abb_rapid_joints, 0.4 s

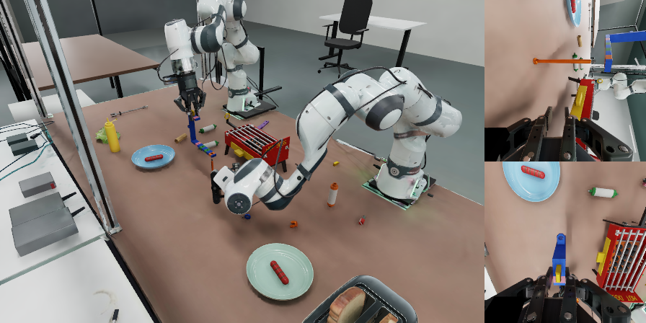R joints 33 22 1 -90 12 121 120, 564 -85 283, 1 25 -97, -100 1 0, 22. L joints -5 56 -17 -82 -50 100 42, 512 117 87, -55 -74 -37, -17 -34 93, 22. Camera 1126 908 806, -53 -65 -55, -78 63 0
T_ROB_R: MoveAbsJ [33.5,22.1,1.0,-89.7,12.3,120.9,120.0], vmax, fine, tool0;
T_ROB_R: g_MoveTo 22.4;
T_ROB_L: MoveAbsJ [-4.6,55.7,-17.0,-81.9,-49.5,99.8,41.8], vmax, fine, tool0;
T_ROB_L: g_MoveTo 22.1;

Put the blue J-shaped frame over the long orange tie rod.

T_ROB_R: MoveAbsJ [32.9,24.0,1.2,-88.3,13.0,120.8,117.2], vmax, fine, tool0;
T_ROB_R: g_MoveTo 0.4;
T_ROB_L: g_MoveTo 21.8;
